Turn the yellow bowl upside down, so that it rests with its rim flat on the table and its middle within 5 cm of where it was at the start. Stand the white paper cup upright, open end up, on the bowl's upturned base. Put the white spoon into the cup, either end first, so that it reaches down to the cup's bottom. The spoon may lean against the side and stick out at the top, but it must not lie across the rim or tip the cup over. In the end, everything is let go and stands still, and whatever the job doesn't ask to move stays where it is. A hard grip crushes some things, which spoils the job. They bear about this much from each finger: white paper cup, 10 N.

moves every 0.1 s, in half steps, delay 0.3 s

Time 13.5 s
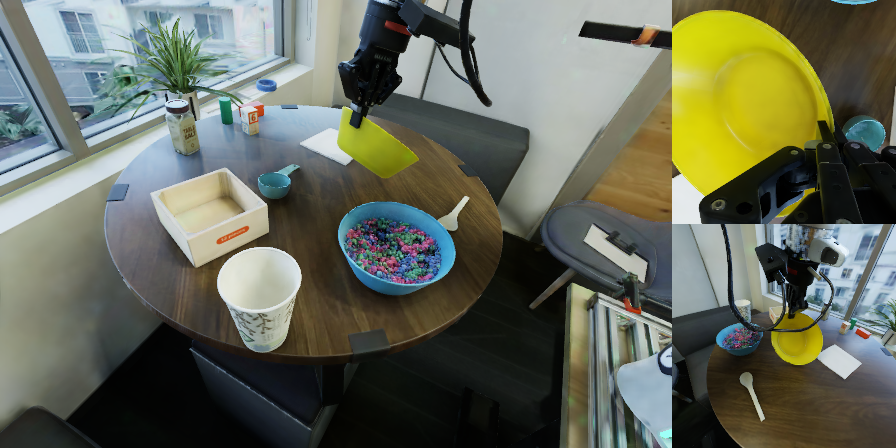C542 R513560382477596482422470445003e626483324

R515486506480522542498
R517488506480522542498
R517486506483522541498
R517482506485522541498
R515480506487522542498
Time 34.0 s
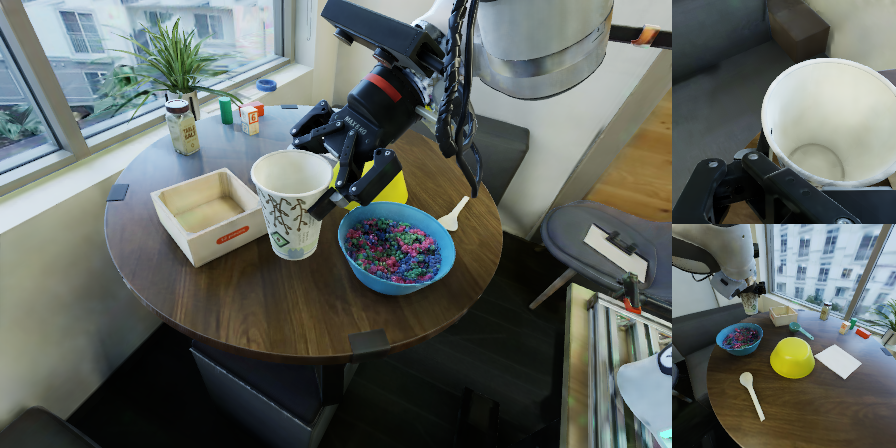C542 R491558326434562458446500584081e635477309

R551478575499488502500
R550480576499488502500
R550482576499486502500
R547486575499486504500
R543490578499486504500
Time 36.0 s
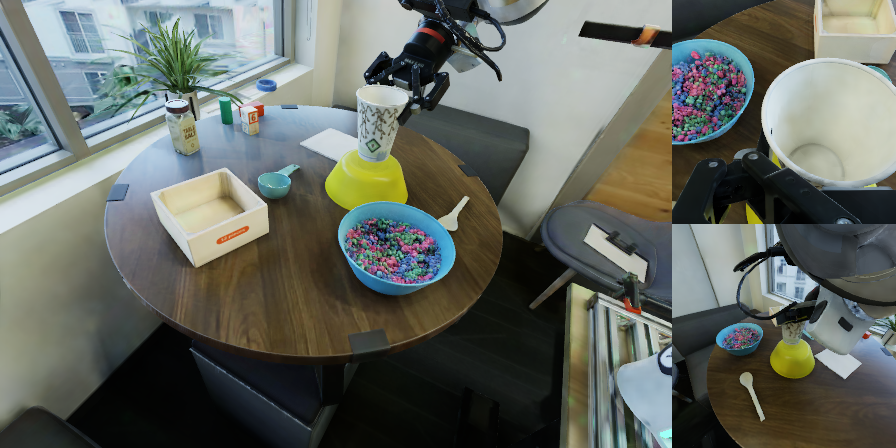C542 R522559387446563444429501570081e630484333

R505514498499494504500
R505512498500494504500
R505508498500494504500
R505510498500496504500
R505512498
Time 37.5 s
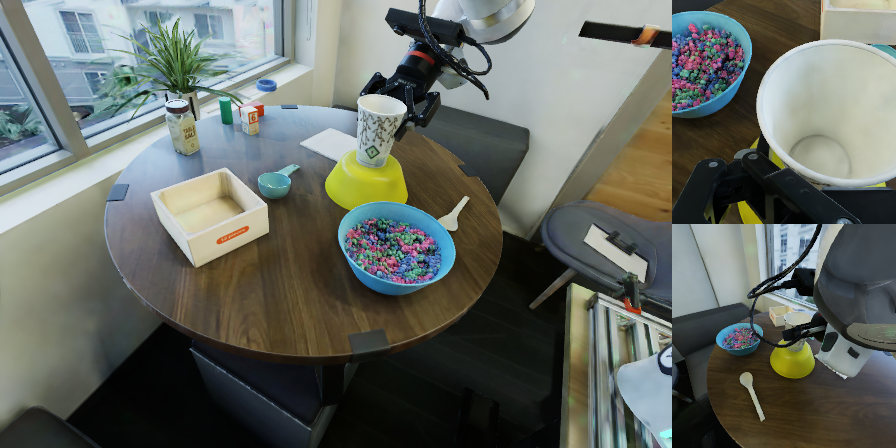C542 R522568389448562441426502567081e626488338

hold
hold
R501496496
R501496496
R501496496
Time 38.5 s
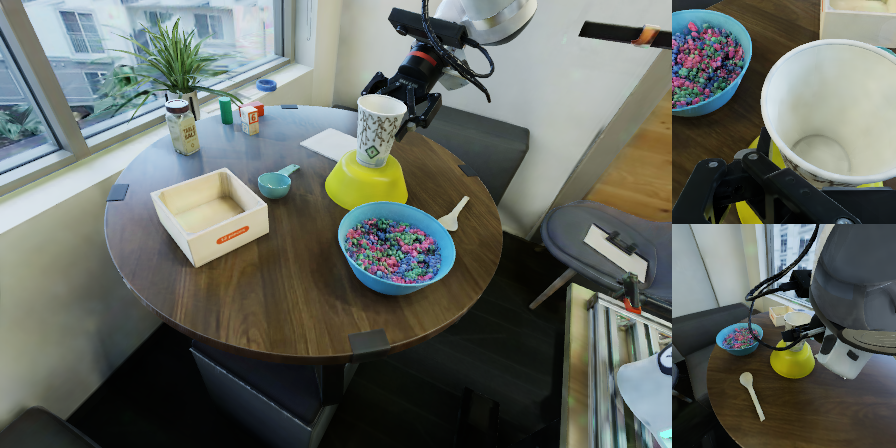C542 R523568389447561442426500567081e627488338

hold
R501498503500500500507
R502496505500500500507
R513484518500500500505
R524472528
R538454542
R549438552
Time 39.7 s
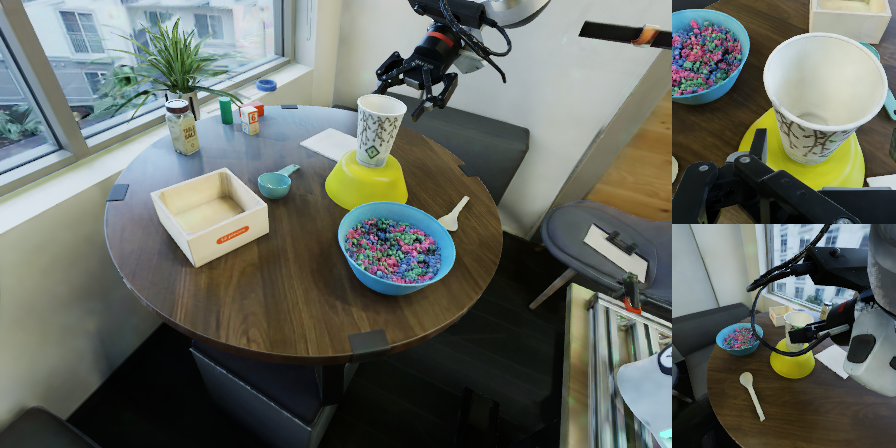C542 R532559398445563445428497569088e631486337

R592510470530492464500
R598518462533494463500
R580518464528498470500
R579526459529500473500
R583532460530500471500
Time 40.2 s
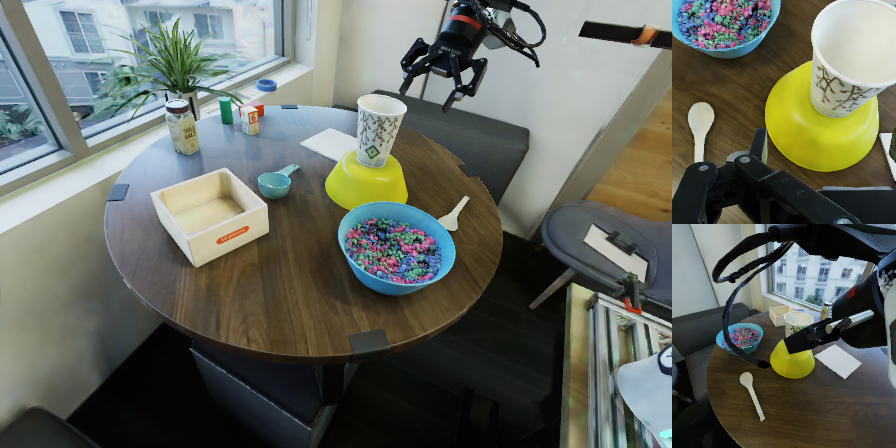C542 R546558398459578454423498564088e636482330

R575532464527500474500
R577536460529500473460
R577540460534500472460
R565536464531500473460
R563540462534500472461
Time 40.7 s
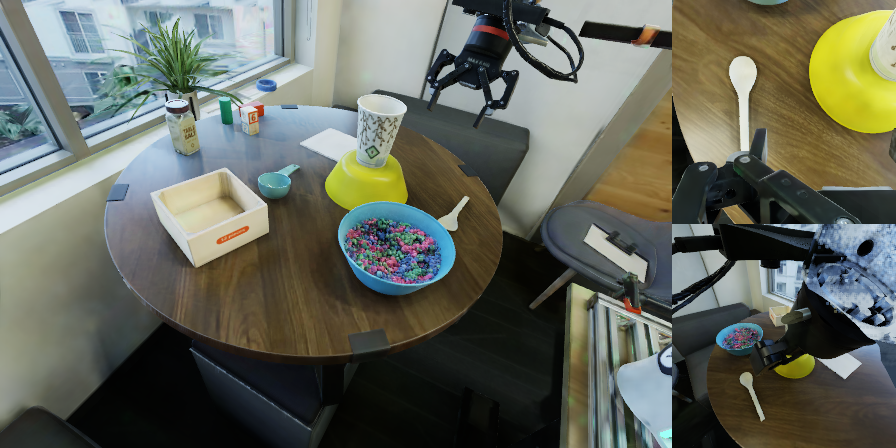C542 R559563392472590467421498562085e644477317

R565546464537498469470
R558558470542498467479
R548562475542498467488
R529544485532498476500
R517538496521500484500
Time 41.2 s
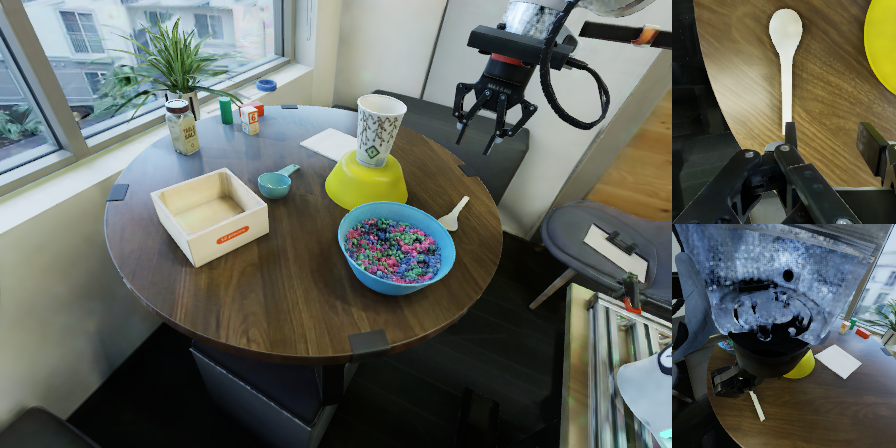C542 R571573385489598486420500560040e651475306

R509532505514502492500
R504530512508502495500
R500528513508502496500
R497524514506502496500
R494520515506502496500
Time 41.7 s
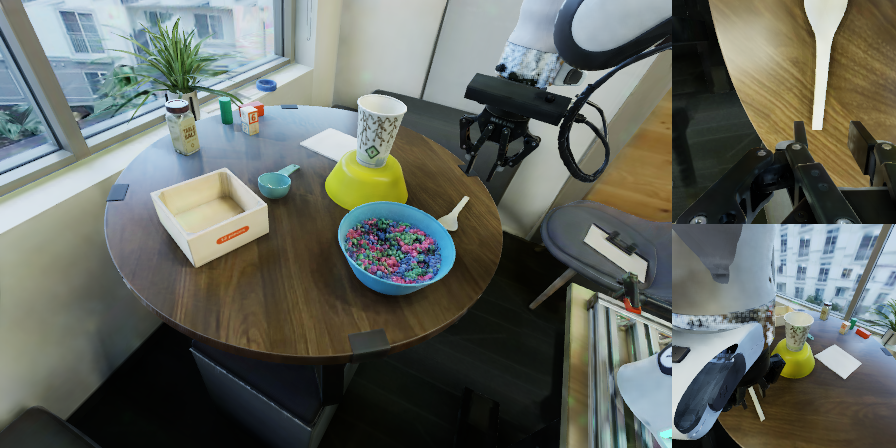C542 R575582381498600497419500558037e653475301

R494518517506502496500
R491518518506502496500
R491518518504502495500
R492516516504502495500
R491510518504502495500
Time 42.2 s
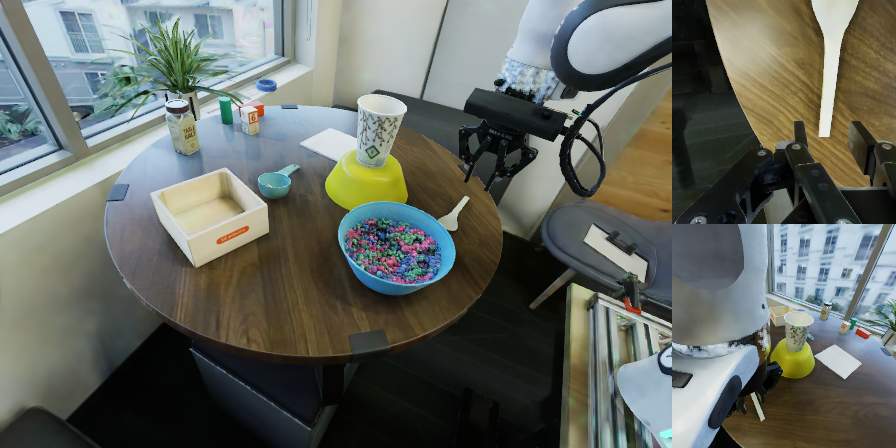C542 R576587381498600498419500559037e653475302

R491506518506500496500
R491500518506500496500
R492500516506500496500
R492498516504502495500
R492498516504502495500
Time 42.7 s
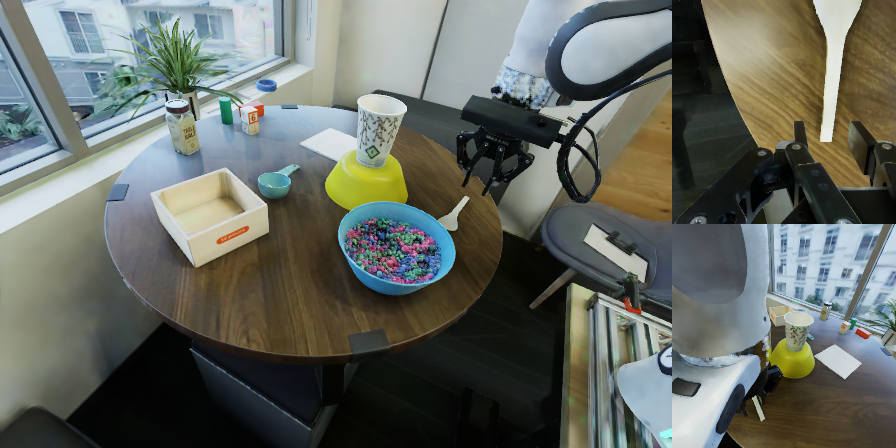C542 R576589381498600498419500559037e652475303

R491498514
R489498511
R492496510
R495498509
R500498504
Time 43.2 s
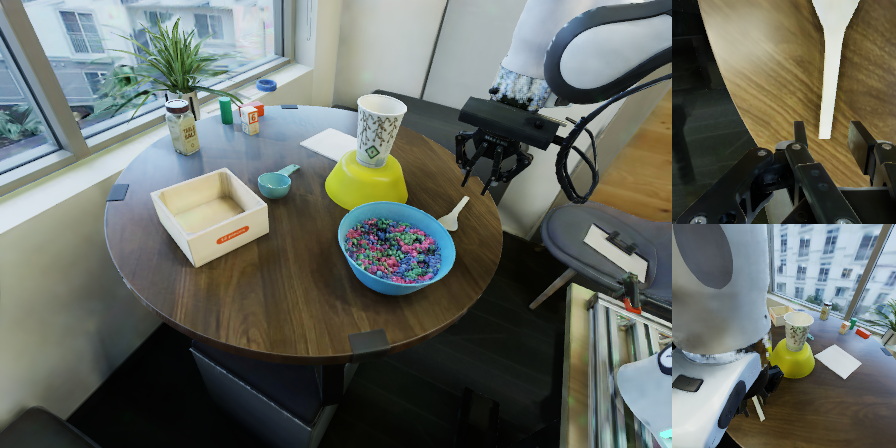C542 R576589382500600500419500559037e651475303

hold
R504498500
R505498498
R503498497
R504498495
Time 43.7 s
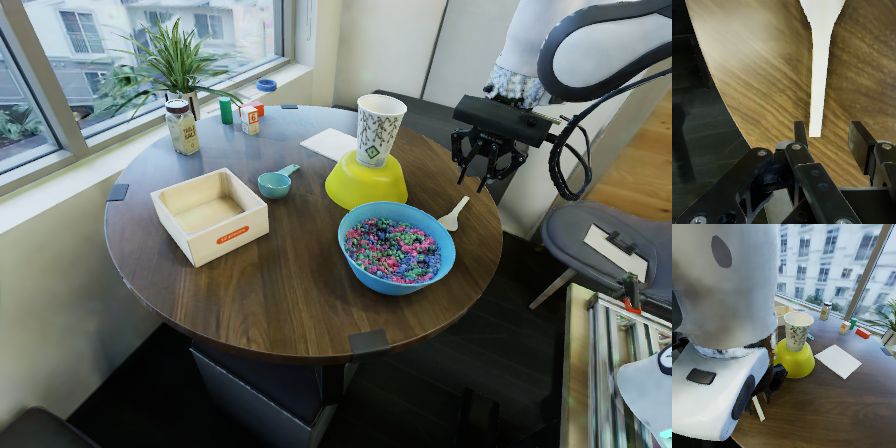C542 R574589384500600500420500560037e650475304

R504498495
R504498495
R503498497
R503498497
R503498499
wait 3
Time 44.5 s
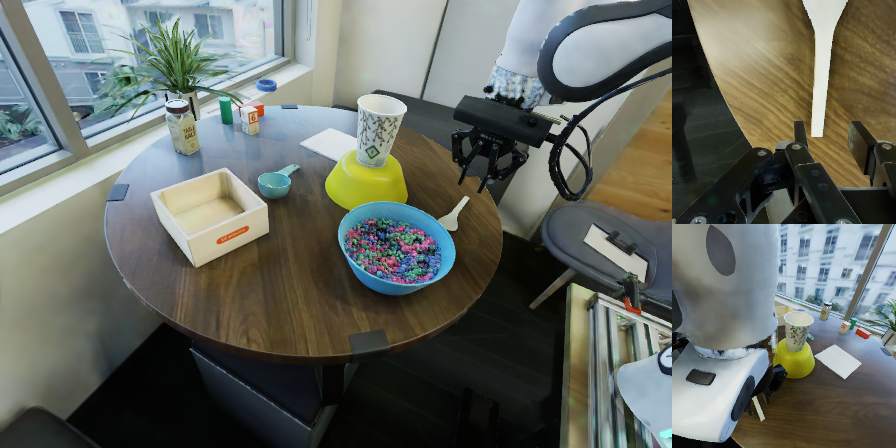C542 R575589383500600500420501560037e650475305

hold
R501514498490498509500
R503532497479498518500
R502548494479498518500
R501560496485498512500
R497560497492498505500
R490558498496500505500
R487544500500500506500
R487532501501500509500
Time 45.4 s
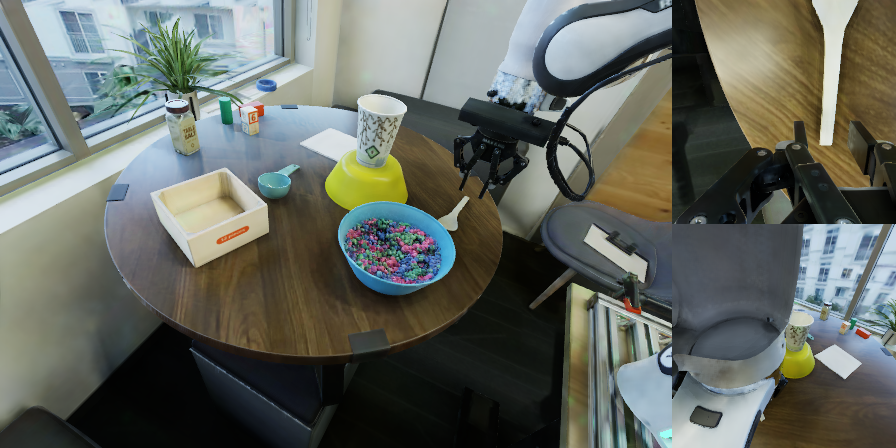C542 R576594382496599490419502559037e649475307

R487522500501500509464
R489516500501500509464
R489514500502500507467
R489514500502500507476
R492514499500500504485
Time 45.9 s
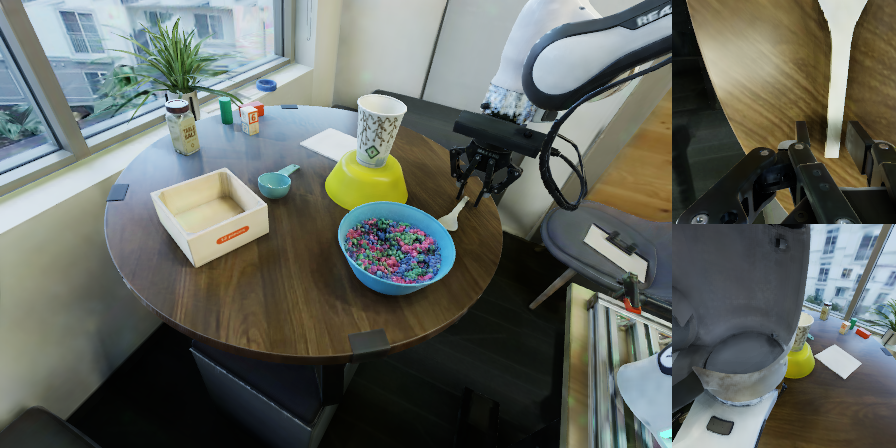C542 R576598382496599489419503559025e647475309

R494512498500500504492
R499512497499500502492
R501512496500500500492
R501512496
R501512496
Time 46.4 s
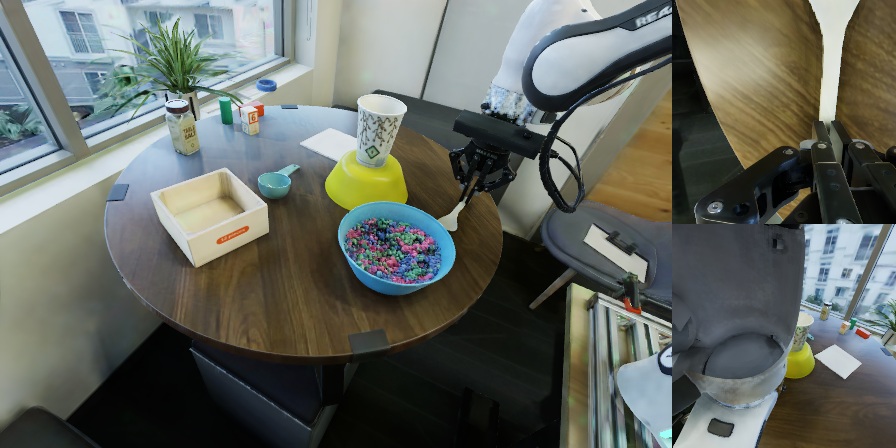C542 R575598383493599490420500559008e647475309

R501512496
R501512496
R501498496
R501484496
R501460496
R503436497
R503438497
R506444496
R506460496
R508470496
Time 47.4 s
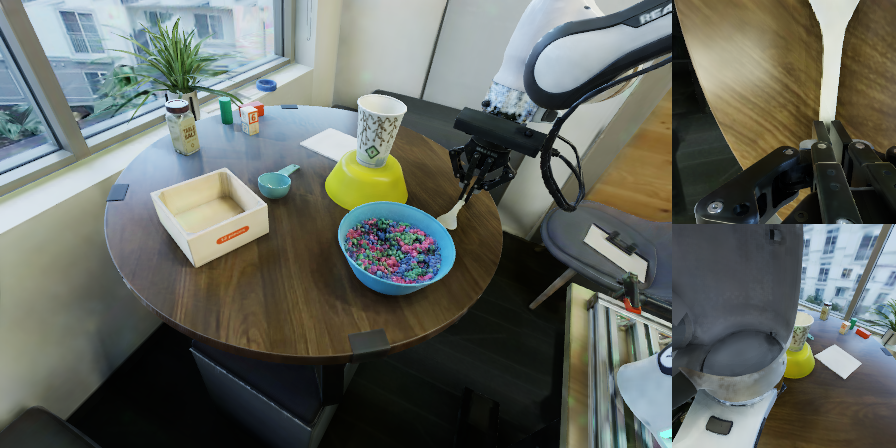C542 R574595383492599491419498559008e648475308

R508476496
R508478496
R505478498
R505484498
R504492500
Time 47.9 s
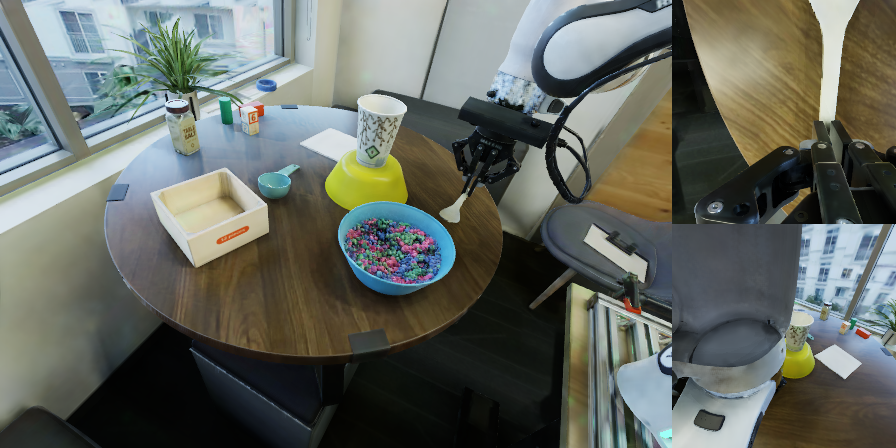C542 R574592383492599491419499559008e650475307

R504498500
hold
hold
hold
hold
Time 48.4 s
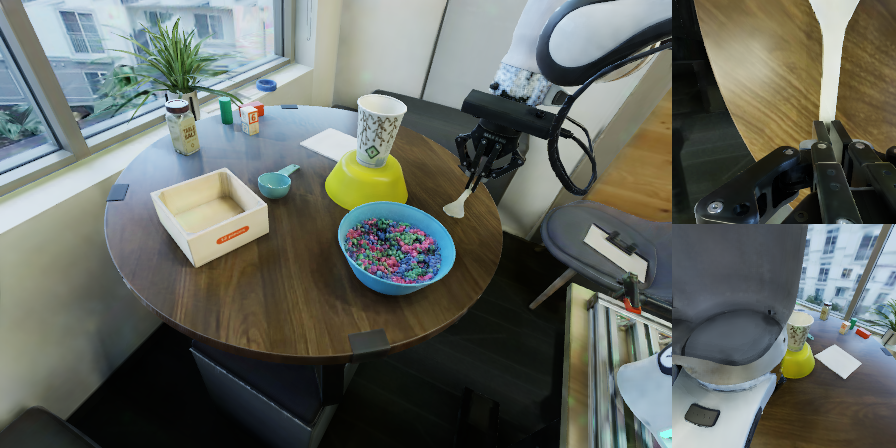C542 R575590382493599490419500559008e650475306

hold
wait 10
R495456502
R492410504
R483366506508498496492
R475338510515496495492
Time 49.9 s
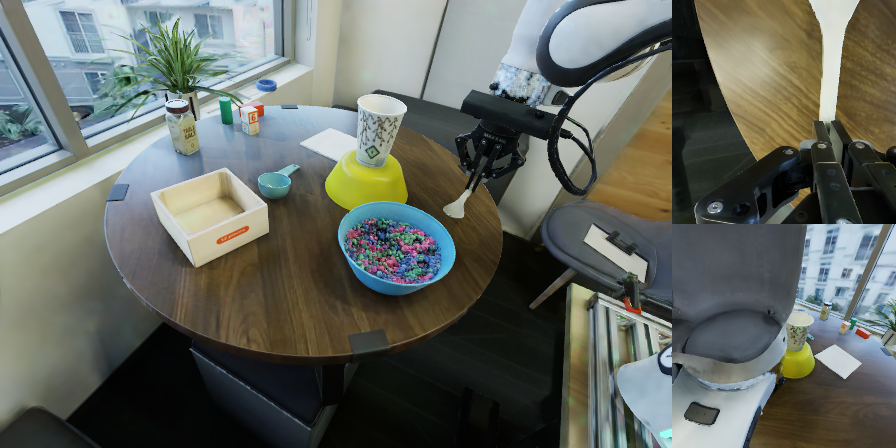C542 R575589382493599490419500559008e651475305

R464336510526494486492
R455342511537492482492
R444356513543492477492
R436366517543492476492
R432378522543492476492
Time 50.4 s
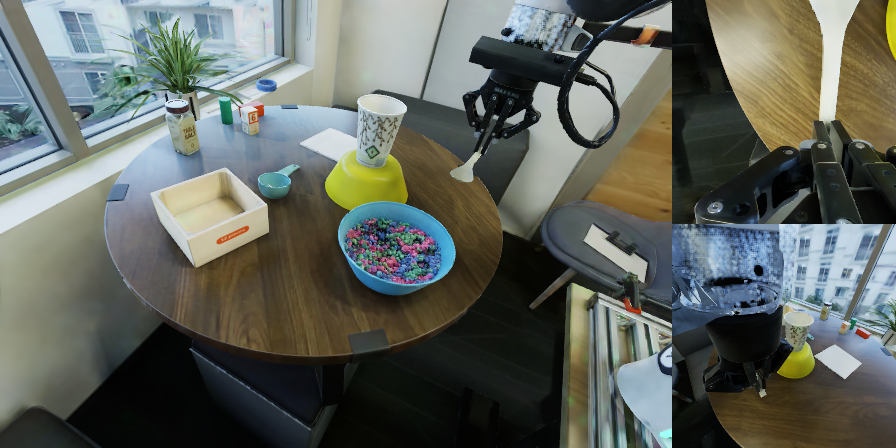C542 R571564385499600501418498557008e654475301

R426384526543492476492
R418396531541492475492
R411404533541492475492
R406416533540492474492
R404424535540492474492
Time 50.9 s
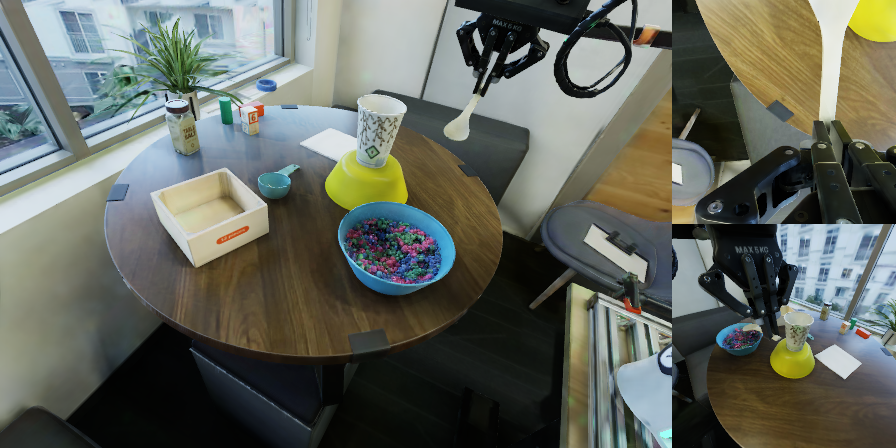C542 R561540388513593533414495551008e650475299

R405434533540492474492
R405442533540492474492
R408452530539492476492
R410462529539492476492
R418474525539492476492
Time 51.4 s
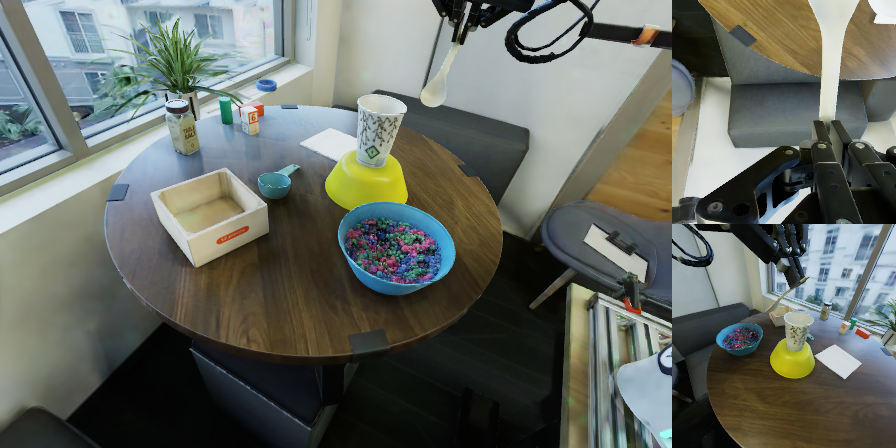C542 R547524394526575561410495544008e640476306

R423482523539492476492
R429506518534494478492
R432526517531494480492
R450558509518496487492
R466582500507498492492
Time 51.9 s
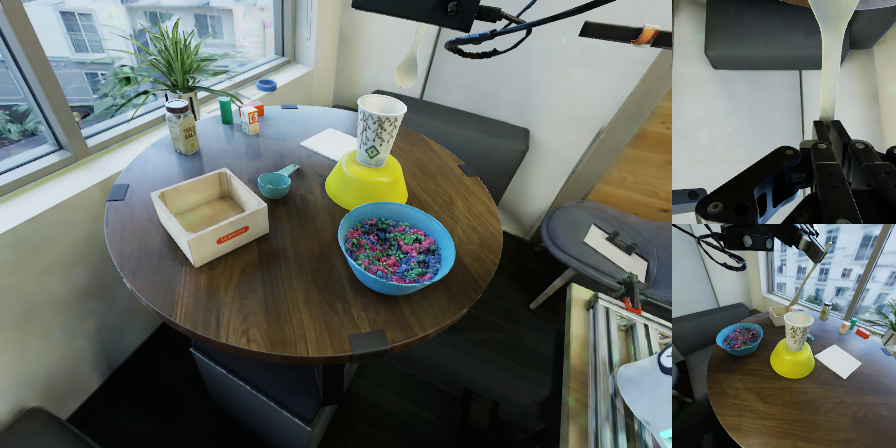C542 R534517399532549581407498538008e628480313

R482578496
R492582493
R498584489
R498580489
R497578490
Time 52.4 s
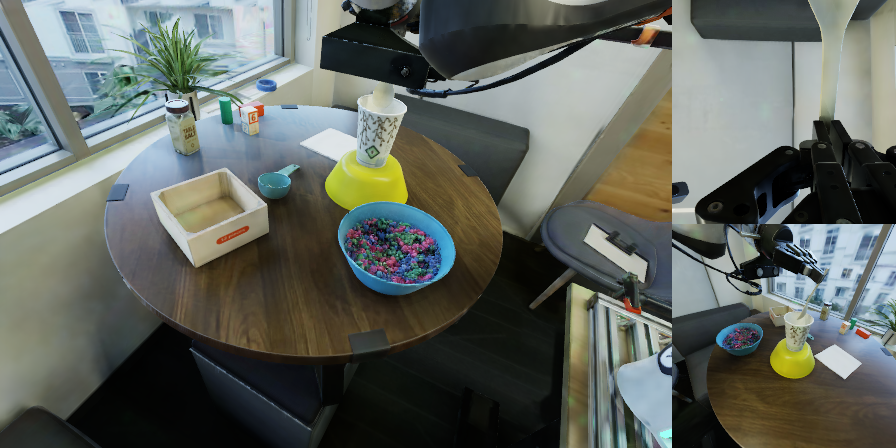C542 R527529400533541585407499537008e620484317

R495570492
R494562493
R493550495
R493544497498494499492
R493540497496494500492
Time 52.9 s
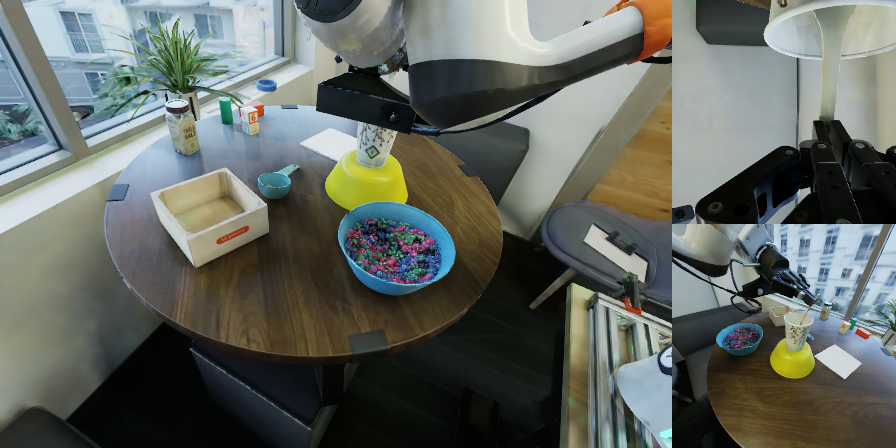C542 R528542399535540585408500538008e617485319

R492538499496494500492
R492536499496494500492
R492530499496494500492
R492530499496494500492
R492530499496494499492
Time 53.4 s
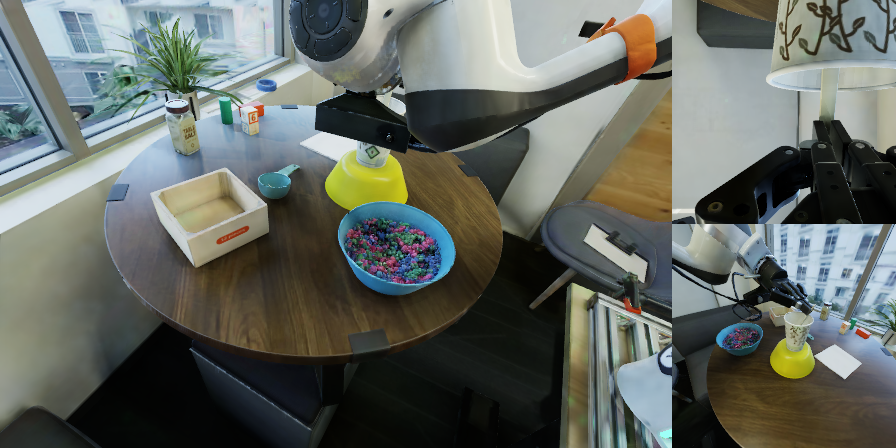C542 R528547398535540585408500538008e616486319

R492530499496494499492
R492526499498494499492
R494522500497494501492
R494518500496494500492
R494516500496494500492
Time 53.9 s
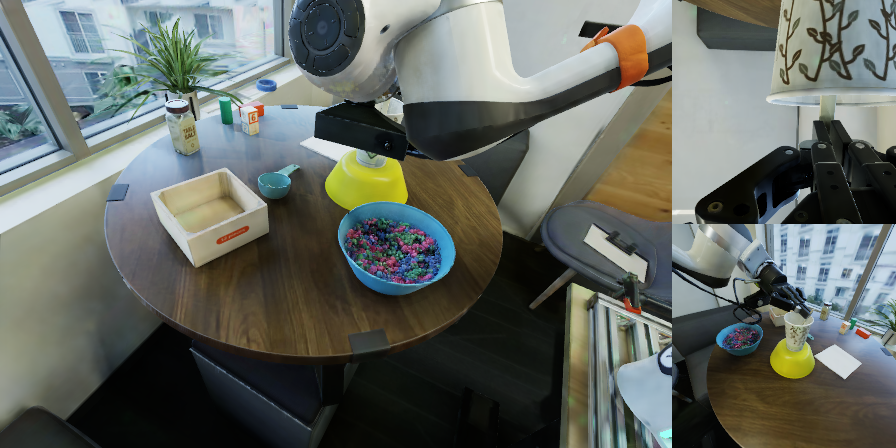C542 R527549398535539585408500538008e616486320

R494514500496494500492
R494514500496494500492
R498512499
R500506500
hold
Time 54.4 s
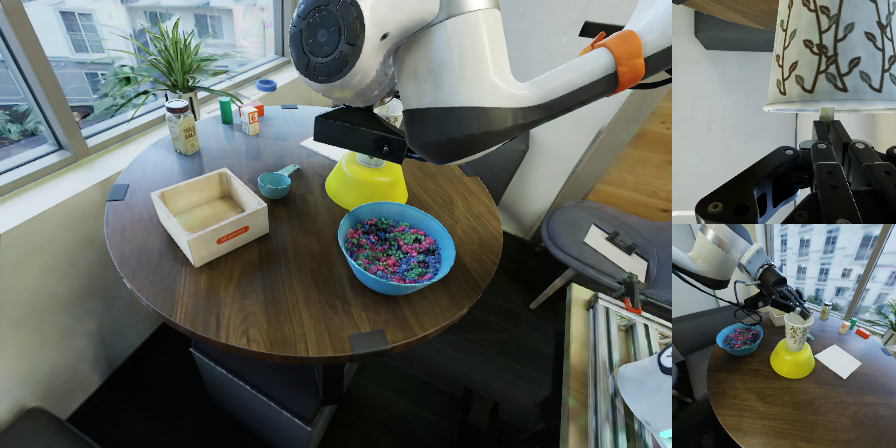C542 R526551398534540585407499537008e615486320

hold
R503496499
R504496500
R504498500
R504498500
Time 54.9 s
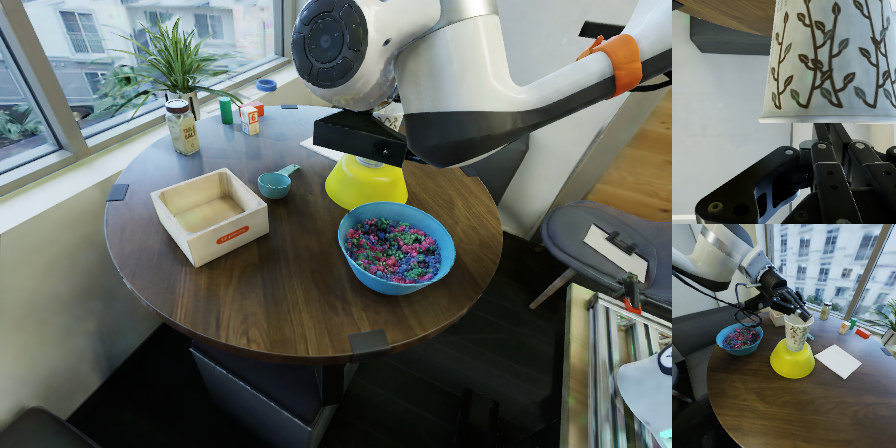C542 R526552398532541585407500536008e616486320

hold
hold
hold
hold
hold
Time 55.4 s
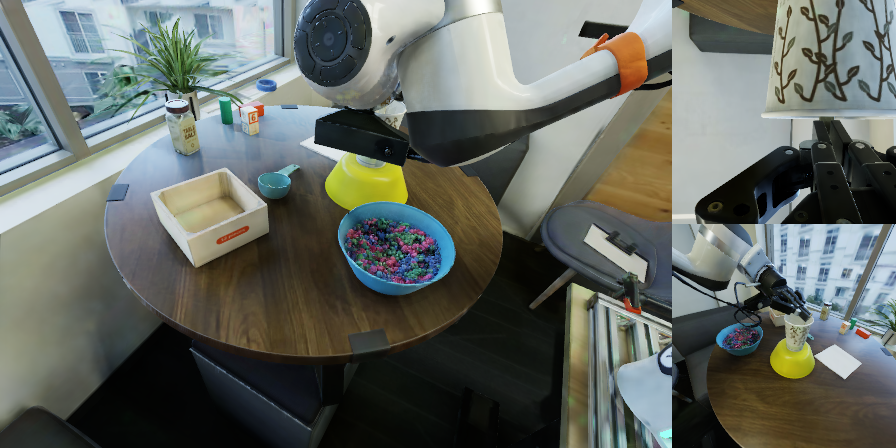C542 R526551398532540586406500535008e616486320

hold
hold
hold
R498500499500502500516
R498500499500502500516
R498500499500500500515
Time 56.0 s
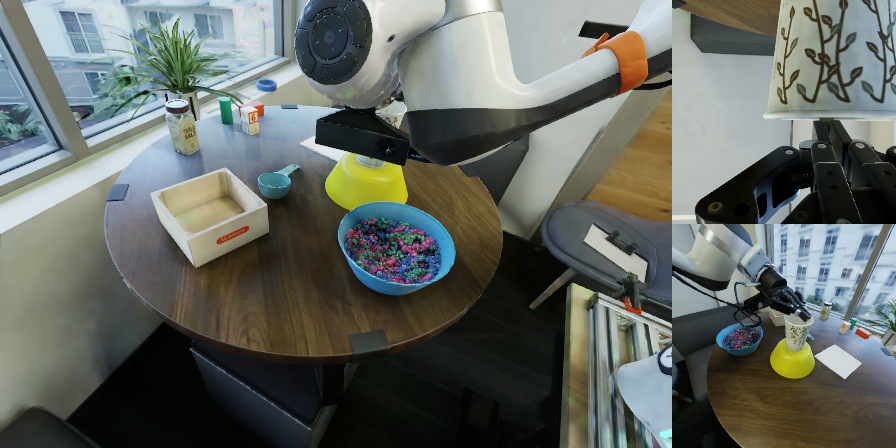C542 R527552398533541585407500536008e616486320

R498500499500500500507
hold
hold
hold
hold
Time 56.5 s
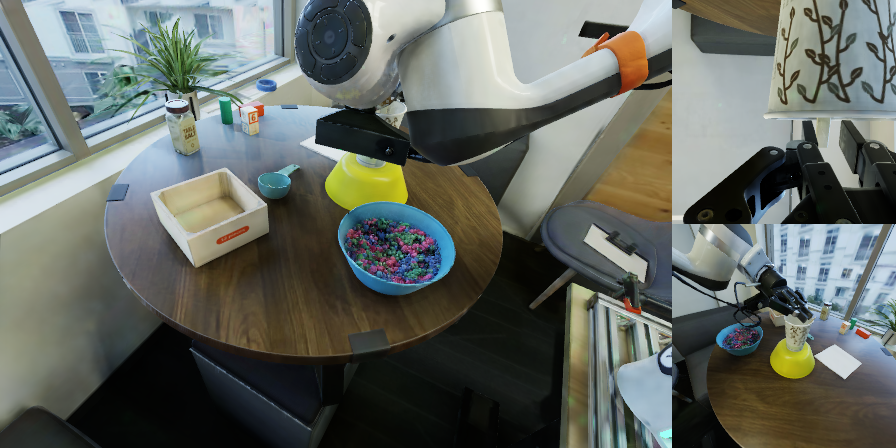C542 R527552398532541585407500536024e616486319

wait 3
R495490490
R492480482
R485456465
R482434451
R481410437
R481396431
R484390434
R486390441501506498500
R491408456499506497540
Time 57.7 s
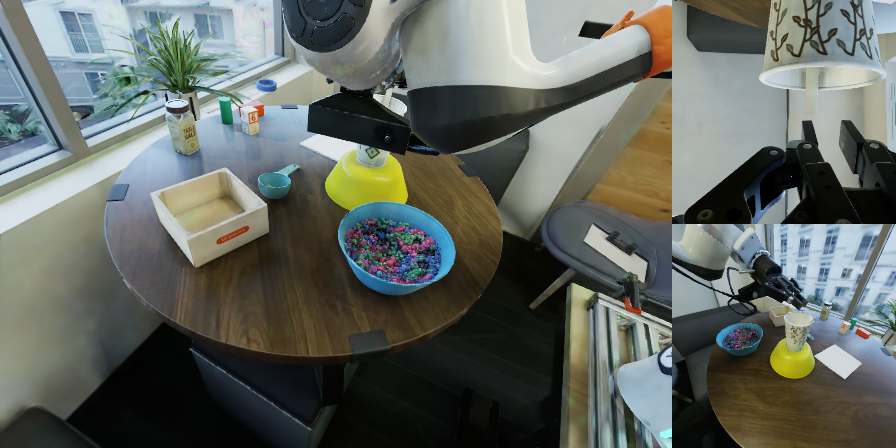C542 R522540390530541586406499534024e617485317

R493424467499506497540
R498456482499506497540
R502480490499506497540
R504496495499506497540
R503502497500506496536
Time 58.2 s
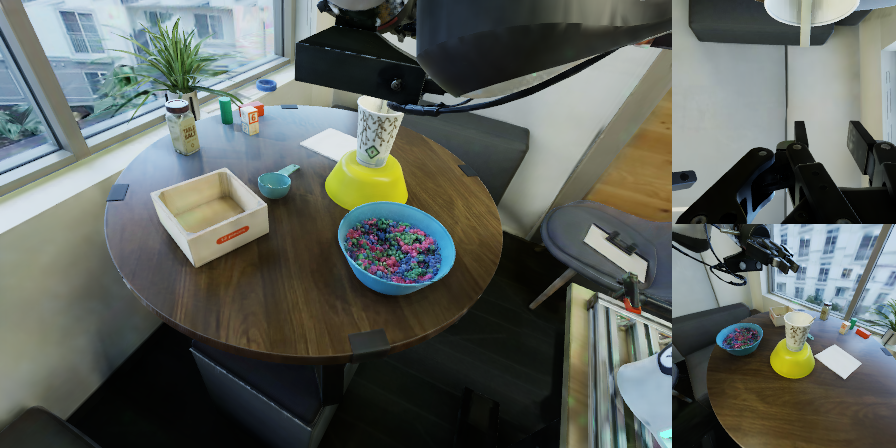C542 R519523381530541586406499534044e617484313

R503504497501506496527
R503504497501506498519
R499504497501504498510
hold
hold
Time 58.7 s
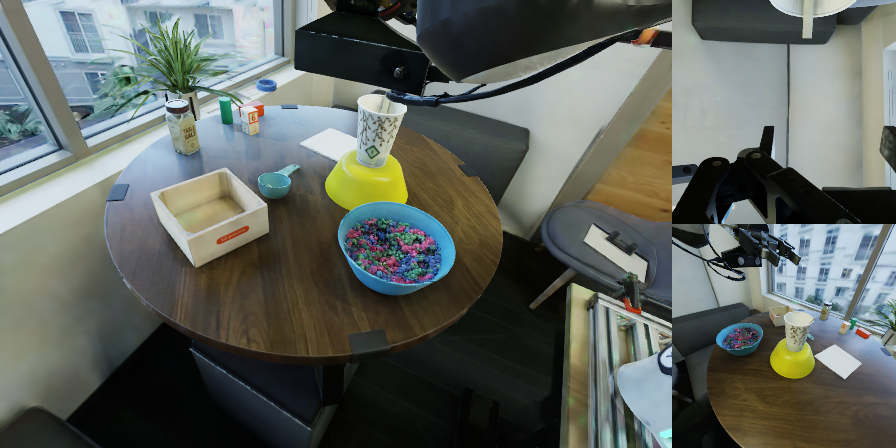C542 R520522381532541585406500535087e616485313

hold
hold
R501496503
R501496503
hold
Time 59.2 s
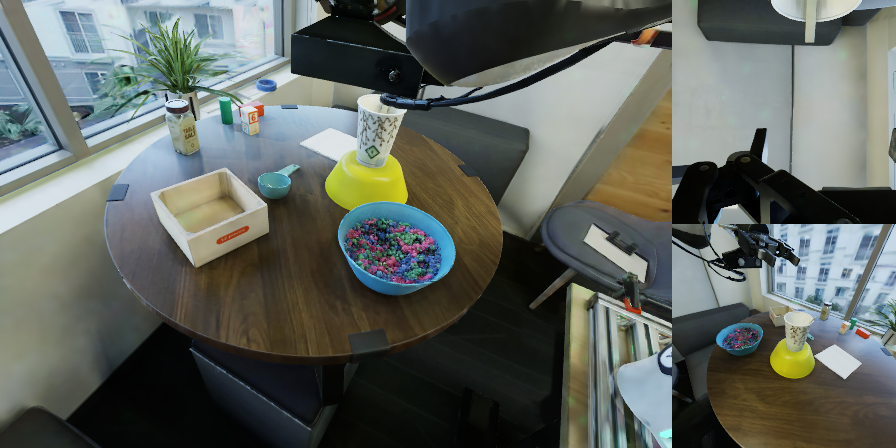C542 R520523381533541585407501536088e615485313

hold
hold
hold
hold
hold
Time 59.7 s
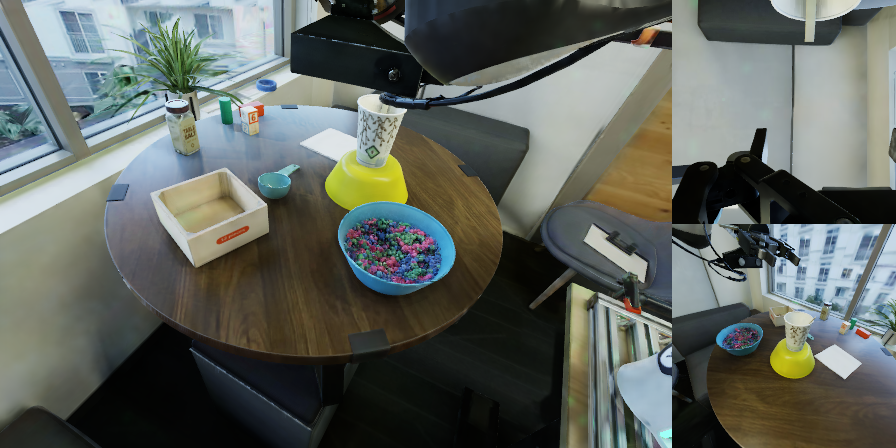C542 R520523381533541585407501536088e615486314

hold
hold
hold
hold
hold
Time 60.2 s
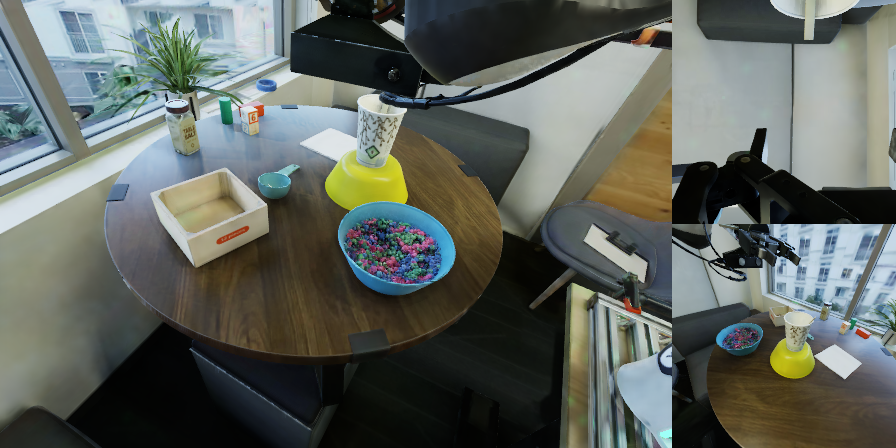C542 R520522381533541585407500536088e615486313

hold
hold
hold
hold
hold
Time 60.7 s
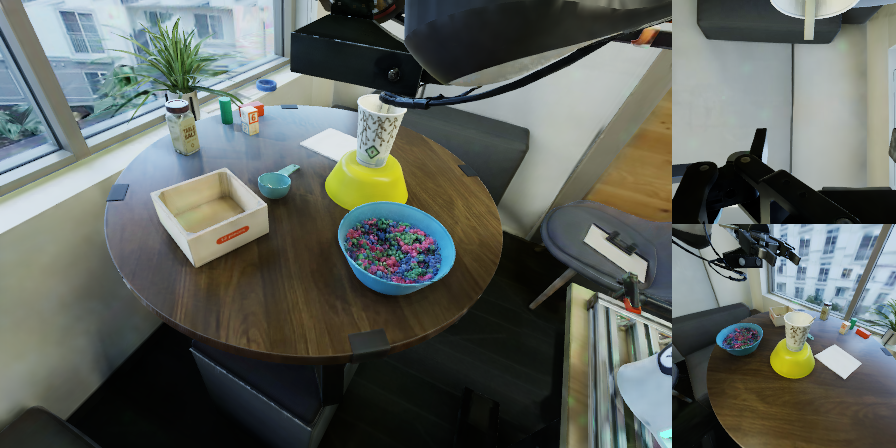C542 R520522381533541585407500536088e615486313

done
